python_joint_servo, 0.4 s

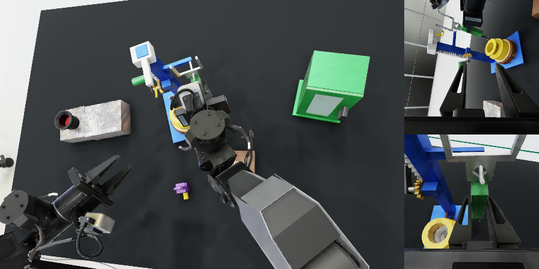R joints 40 112 -73 -48 -25 -11, 511 -39 155, 91 28 -30, 29 -96 0, 18. L joints -39 79 -20 -66 -4 85, 327 108 195, 71 -67 -24, -42 -13 -90, 36. Camera 302 -190 703, 17 24 -96, 5 -97 -23
right.servo_j([0.705, 1.963, -1.269, -0.845, -0.429, -0.191])
right.gripper.move(0.018)
left.servo_j([-0.686, 1.383, -0.345, -1.156, -0.062, 1.478])
left.gripper.move(0.036)

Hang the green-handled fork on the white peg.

right.servo_j([0.692, 1.987, -1.276, -0.852, -0.418, -0.181])
right.gripper.move(0.000)
left.gripper.move(0.037)
